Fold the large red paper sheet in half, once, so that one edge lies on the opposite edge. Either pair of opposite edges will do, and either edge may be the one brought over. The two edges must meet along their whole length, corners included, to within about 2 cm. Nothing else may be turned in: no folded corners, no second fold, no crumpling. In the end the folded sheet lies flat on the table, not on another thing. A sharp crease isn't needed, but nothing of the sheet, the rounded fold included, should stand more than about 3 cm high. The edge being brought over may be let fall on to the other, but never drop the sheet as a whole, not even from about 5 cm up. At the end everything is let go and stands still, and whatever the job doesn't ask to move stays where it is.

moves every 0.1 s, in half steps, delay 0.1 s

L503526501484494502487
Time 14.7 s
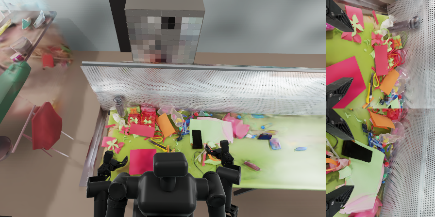C557 R599805374484561578598498521108e588790252 L433805355527559576594499467109e434767228

L504552500470490506487
L514548507468490507476e435562585
L516548507467490505482e448576610
L514544507468490507476
L515544509470490506484
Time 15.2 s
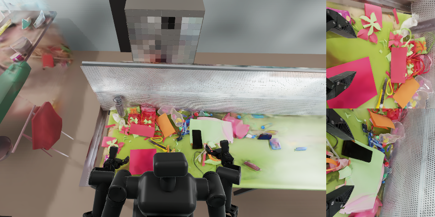C557 R599805374484561578598498521108e588790252 L434818354518579559597495477083e422778244

L504554498461486510477e362468612
L504560490450482510484e341434623
L508564482442478511476e334414639
L500572468434474512483e347406649
L483566459439476514489e386420622
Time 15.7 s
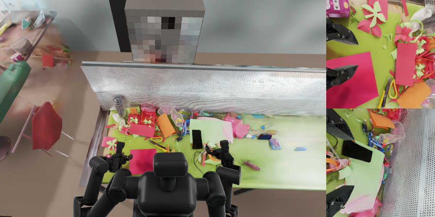C557 R599805374484561578598498521108e588790252 L442827357514589544598492484048e403774263

L475566454442480517491e417432609
L492550471461488511494
L510530487476494505500
L509516494486496503500e480472547
L506512498488496503500e479466543
